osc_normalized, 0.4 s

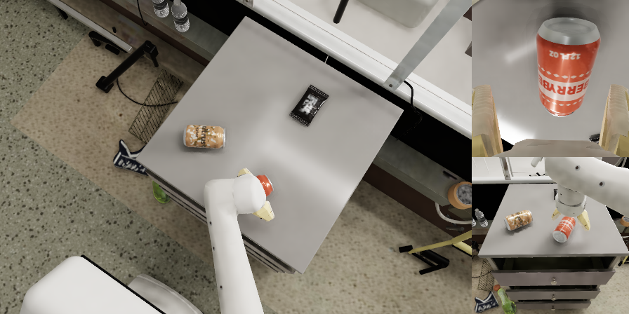R 537 -91 61, 24 -9 -97, 46 89 3, 125. Camera 345 -153 1202, 22 14 -97, 55 -84 0

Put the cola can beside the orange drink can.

[0.010, 0.046, -0.059, 0.006, 0.008, -0.031, -0.51]
